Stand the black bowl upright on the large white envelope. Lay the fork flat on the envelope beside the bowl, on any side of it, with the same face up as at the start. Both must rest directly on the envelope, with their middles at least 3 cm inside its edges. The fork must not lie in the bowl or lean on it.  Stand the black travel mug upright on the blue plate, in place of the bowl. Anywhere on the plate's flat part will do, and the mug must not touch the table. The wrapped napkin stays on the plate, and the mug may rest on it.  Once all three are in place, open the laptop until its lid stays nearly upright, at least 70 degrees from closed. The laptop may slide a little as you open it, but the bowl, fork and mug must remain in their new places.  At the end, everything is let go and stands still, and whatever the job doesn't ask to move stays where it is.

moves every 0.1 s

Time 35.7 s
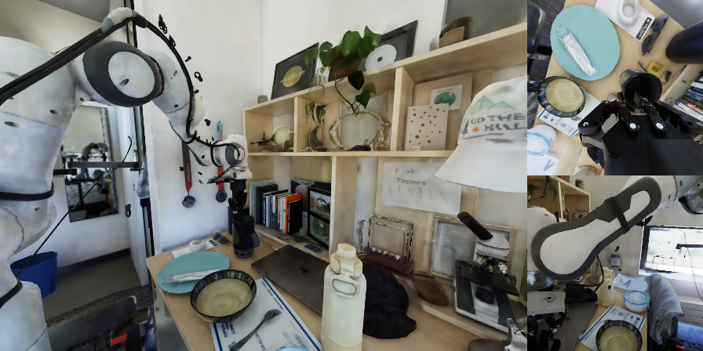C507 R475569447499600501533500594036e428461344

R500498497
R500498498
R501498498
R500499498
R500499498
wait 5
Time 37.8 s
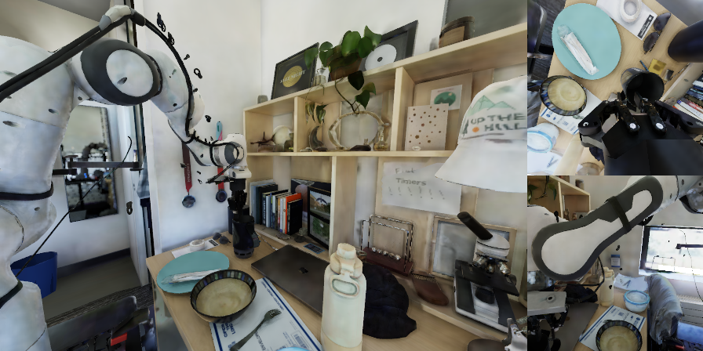C507 R475569446500600499534501594036e428461343

R498517501
R499520504
R500520506
R501520507
R502520508
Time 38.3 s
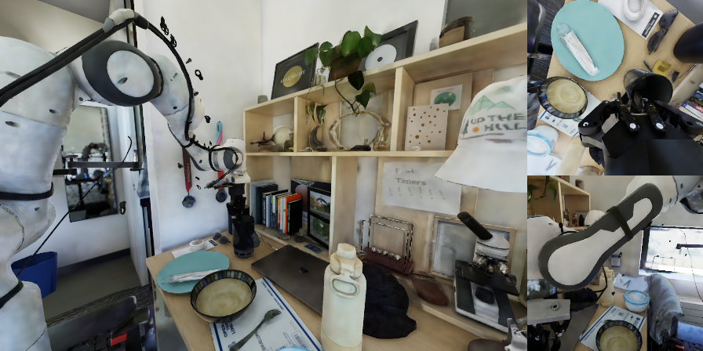C507 R474574444500600499533501594036e428461344

R502519508
R502518509
R502518509
R502517509
R502516509
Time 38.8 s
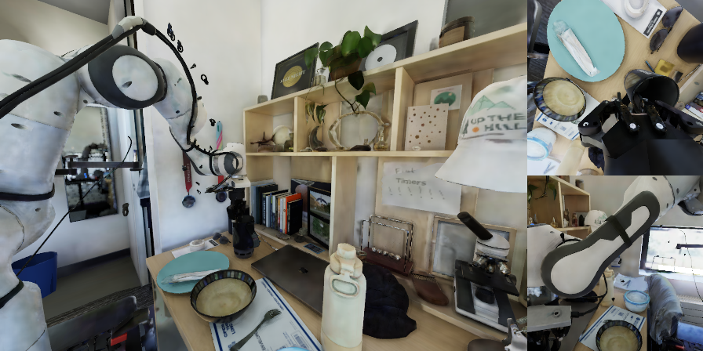C507 R474578444499600499533501594036e429462345

R502512509
R502510509
R502508509
R502507509
R502507509
R502507509
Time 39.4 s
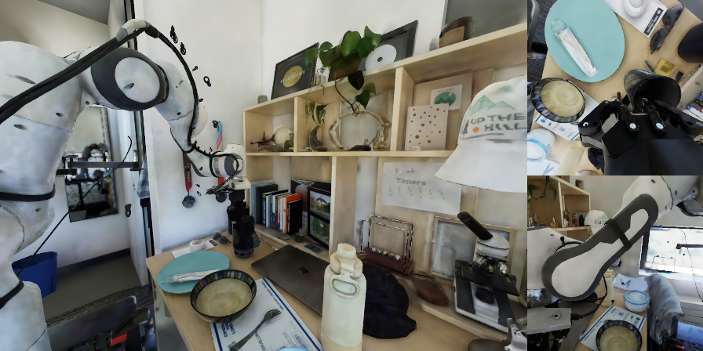C507 R474580445500600499533501594036e430463345

R501506508
R501505506
R502502505
R502499504
R502498503
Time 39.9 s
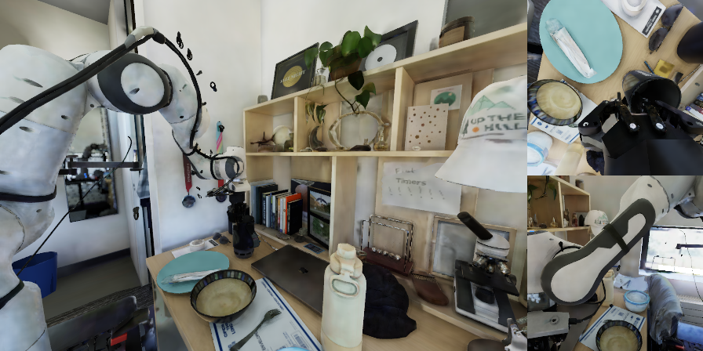C507 R474581446500600500534500594036e432464346

R501498501
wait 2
R499500498
R499500498
R499500498
R500500498
R500500498
hold
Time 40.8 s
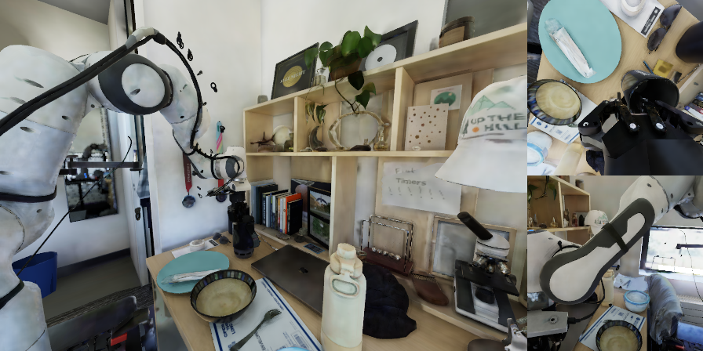C507 R474581447500600500534500594036e432464346

R500499499499500500464
R500499499500500500464
R500498500500500500468
R500498500500500500477
R500498500500500500486
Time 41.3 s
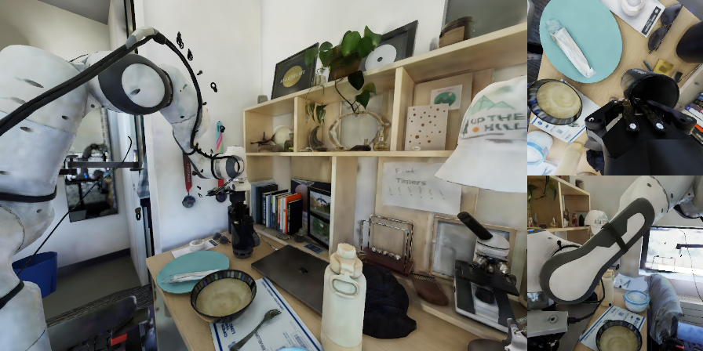C507 R474581446500600500534500594007e432464346

R500499500500500500493
R499491500500500500493
R499483500500500500493
R500468500
R499453501
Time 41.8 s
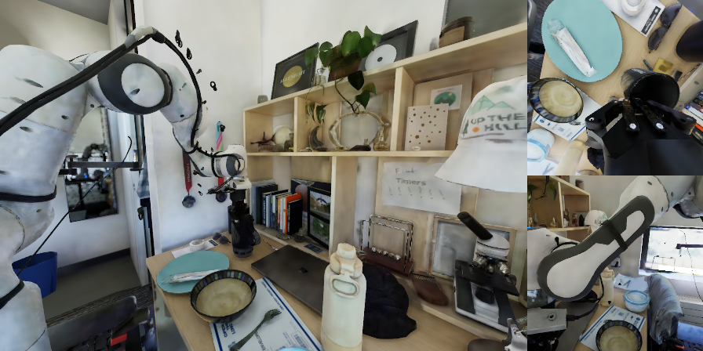C507 R475578446500600499534501594007e431464346

R498458500
R495468500
R494481498
R494491498501498502493
R494494498502498502493
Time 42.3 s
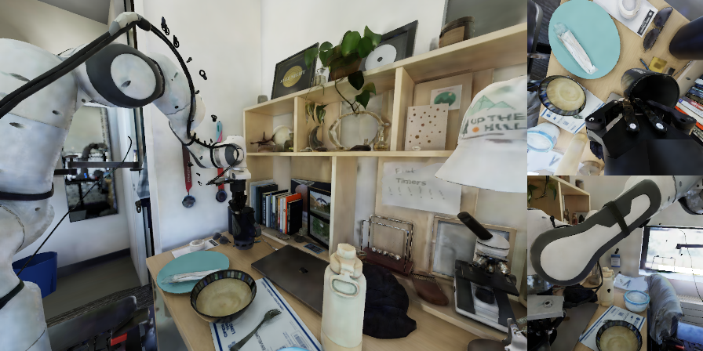C507 R475570447501600498535501594007e428461345

R494495499502498502493
R496495499
R498495498
R499497497
R499499497
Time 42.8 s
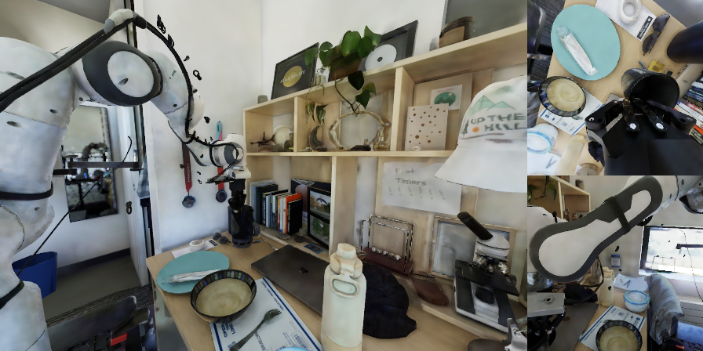C507 R474569447500600500533500594007e427461344

R500500497
hold
hold
R501501502
R500501503
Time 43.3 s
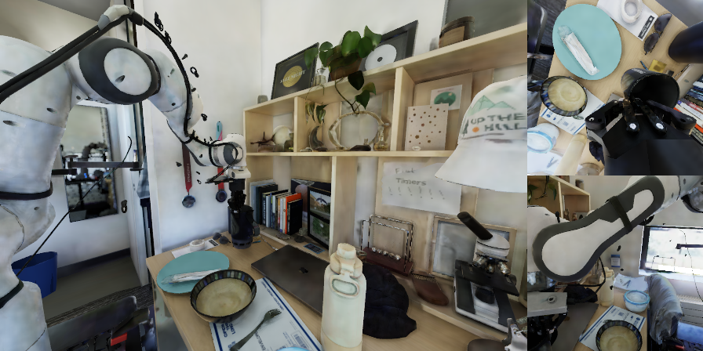C507 R474569446500600500533500594007e427460343

R500501502
hold
hold
hold
hold
R489500495500502500493
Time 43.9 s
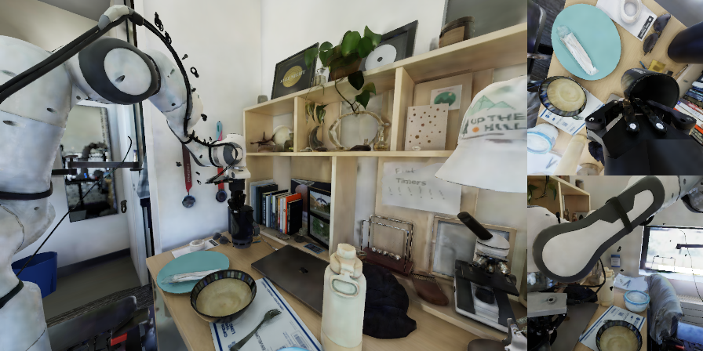C507 R474569446500600500533500594007e426460343

R478500490500504500493
R466499484500506500493
R458498478499507499493
R455496475499508498493
R466496478499507498493
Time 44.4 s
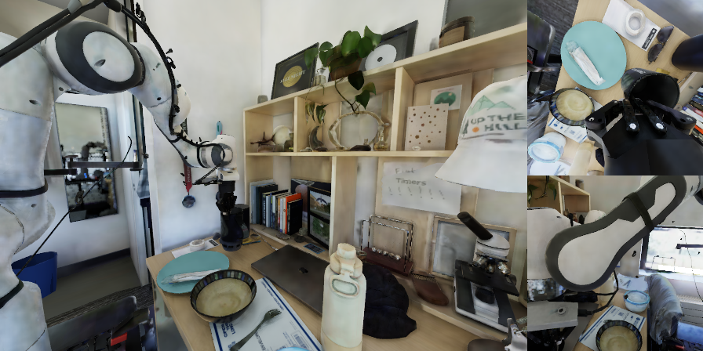C507 R461570442498600500537500593007e419456340

R467495477499508498493
R466496477499508498493
R461496477500509498493
R468496482500507497493
R466495482500507497493
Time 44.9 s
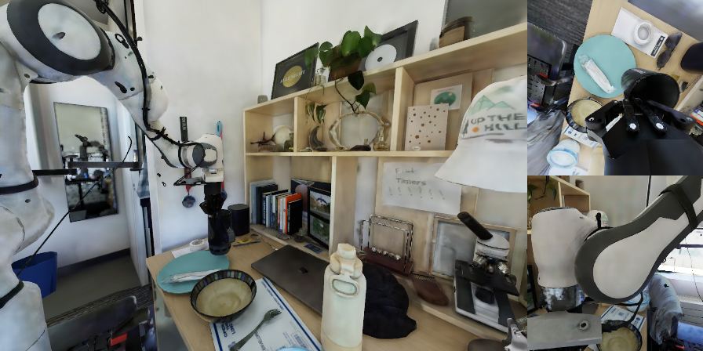C507 R449570435498600500543501590007e408452335

R464494481500508497493
R459494480500509498493
R467494484500507497493
R466495483500507497493
R464496483500507497493
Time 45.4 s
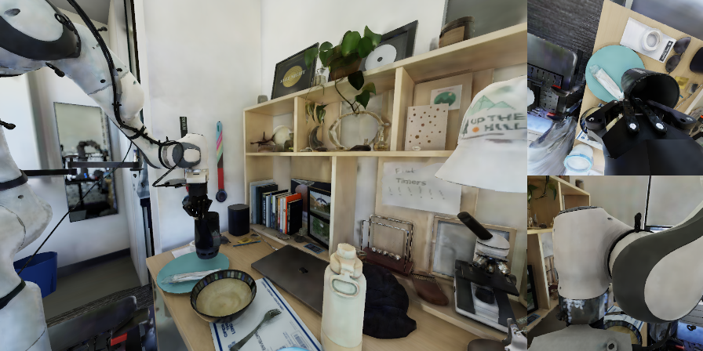C507 R436570428498600499550502587007e396449330

R461497482501508498493
R468496486501507497493
R477502490501505497493
R486508495501504497493
R490513498501503498493
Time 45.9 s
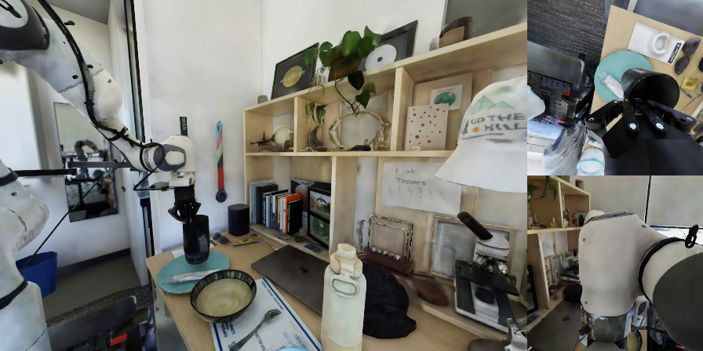C507 R427573423500600499554501584007e387449326

R492514501
R492512503
R492509506
R492508507
R492508508
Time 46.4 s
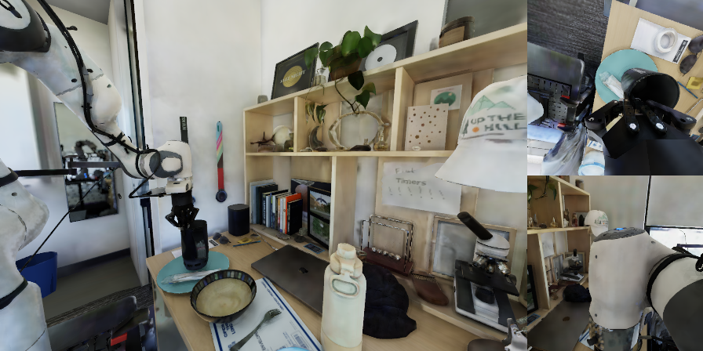C507 R425577420500600500555500583007e387449326

R493509508500502501493
R493509508
R494506509
R495503509
R496501509
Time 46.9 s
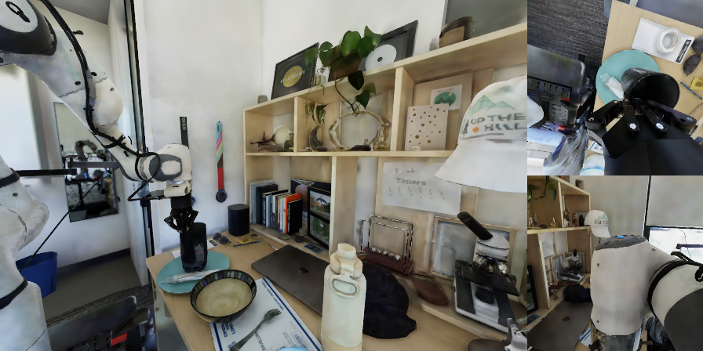C507 R424580420499600500556500583007e389449327

R496500509
R496500509
R496500509
R497500509
R497500508
R498500507
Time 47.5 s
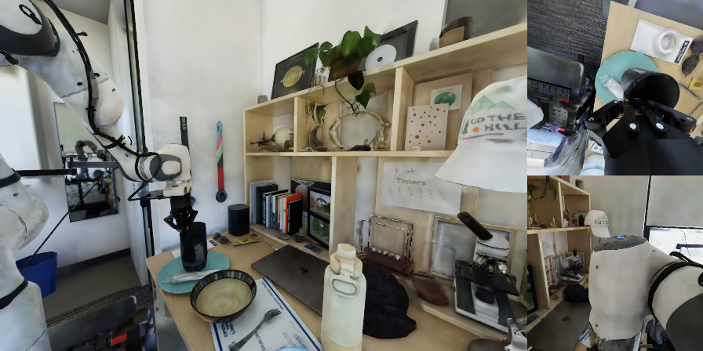C507 R424580422500600500557500582007e390449328

R499500504
hold
hold
R501500498
R501500497
R501500497
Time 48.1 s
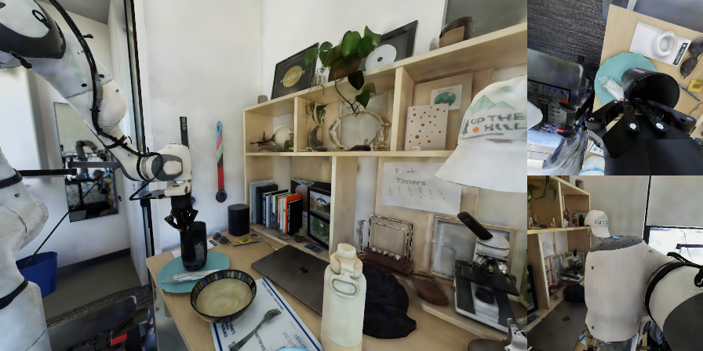C507 R423580423500600500557500582007e391449329

R501500497499500500540
R501500497499500500540
R501500497499500500540
R500499497499500500540
R500486498499500500540
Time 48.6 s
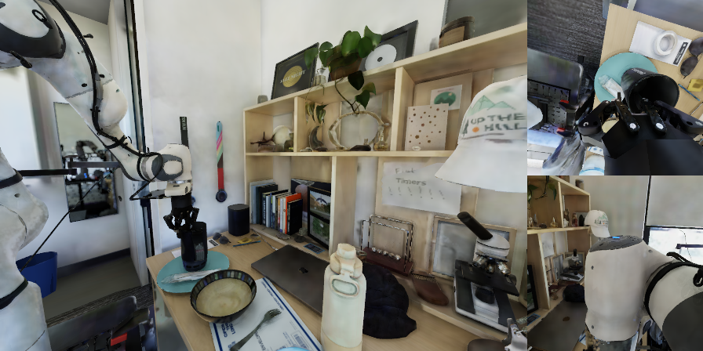C507 R424580423499600500557500582040e390449328

R500472498500500500535
R508453497501500499526
R515438496502500498518
R526448492503500498509
R534465490504501498500
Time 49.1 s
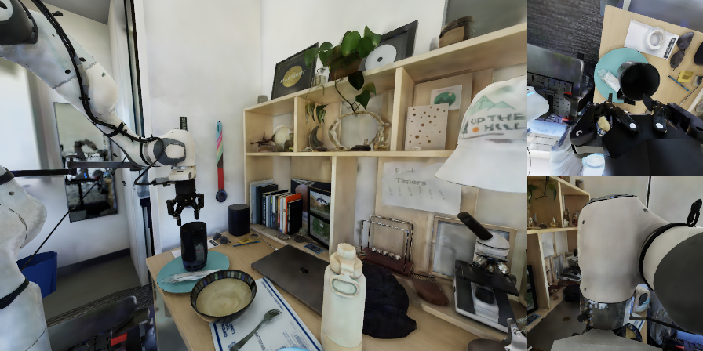C507 R430566422502600500559499581070e385449323

R539483487504501499500
R529495489
R533500489503500500500
R537502490503500499500
R543504490504500499500
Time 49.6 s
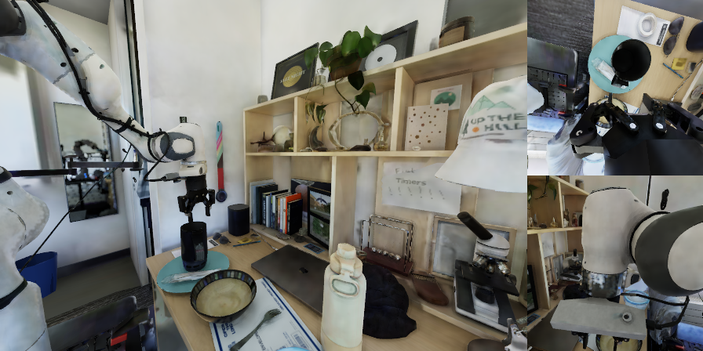C507 R443562419503600502561496579070e385449322

R536505493503499499500
R537510493503499498500
R539513494504499497500
R544515494504500497500
R536513494503500498500
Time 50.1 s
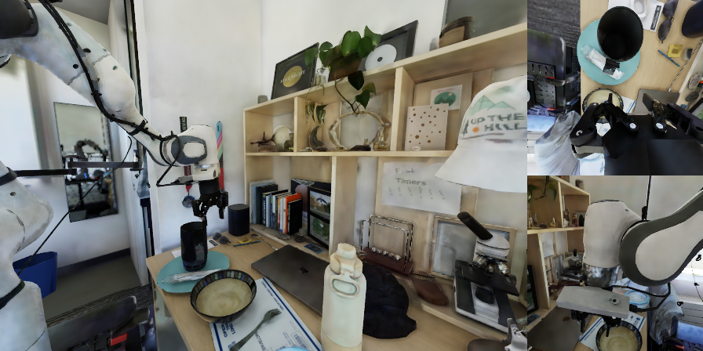C507 R458565415506600505564492577070e391448324

R536517494503500498500
R537519495503499498500
R542522495504499497500
R534518496503499498500
R535520496503499498500
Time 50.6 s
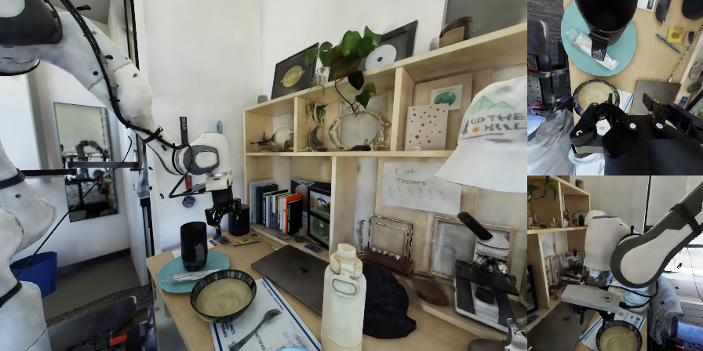C507 R470571412508599507566489575070e399449327

R537521497504499498500
R542523497504500497500
R534518498504499498500
R535520498503500498500
R537520499504500498500
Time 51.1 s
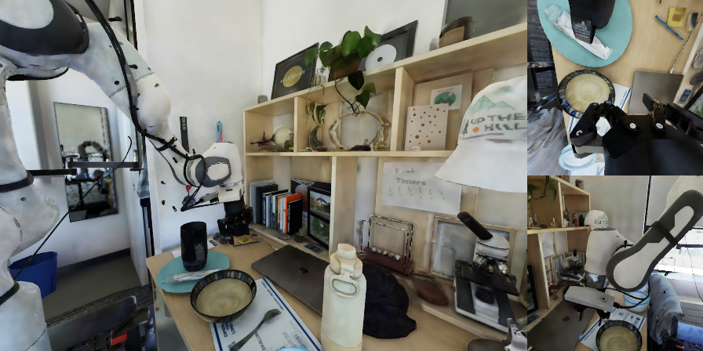C507 R482579409511599510567486573070e409451329

R542522498504500497500
R534518499504500498500
R536520499504501498500
R538520500504501498500
R543522499504501497500
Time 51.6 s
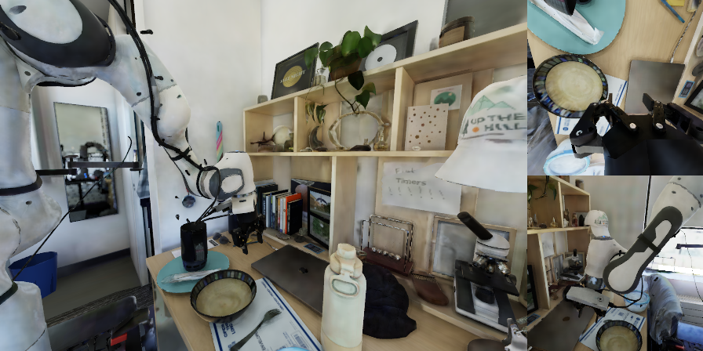C507 R495586407513598512568482571070e420454331

R535518500503501498500
R536520499504501498500
R537520500504501498500
R542522499505502497500
R534518500504501497500
